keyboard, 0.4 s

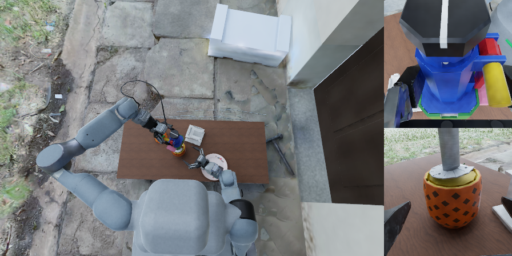R -37 1294 260, -80 24 54, 56 0 83, 100. L -91 1060 281, 72 60 -36, -44 -1 -90, 65. Camera 1529, 0 95 31, 100 0 0

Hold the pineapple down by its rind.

R> a2 f12 e1 L> x5
